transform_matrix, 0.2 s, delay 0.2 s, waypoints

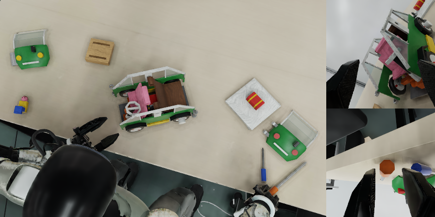R 203 -391 19, 58 -34 -74, 51 86 0, 31. L 188 75 122, 79 -61 8, -24 -43 -87, 68. Camera 55 -128 928, 28 11 -95, 36 -93 0
right matrix: -0.638 0.507 0.580 0.203 0.377 0.862 -0.339 -0.391 -0.672 0.002 -0.741 0.019; gripper: 0.031
left matrix: -0.563 -0.241 0.791 0.188 -0.670 -0.426 -0.607 0.075 0.483 -0.872 0.079 0.122; gripper: 0.068

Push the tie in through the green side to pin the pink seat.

right matrix: -0.642 0.515 0.568 0.208 0.384 0.857 -0.343 -0.397 -0.664 -0.002 -0.748 0.009; gripper: 0.030
left matrix: -0.562 -0.240 0.791 0.188 -0.671 -0.426 -0.607 0.075 0.483 -0.872 0.079 0.122
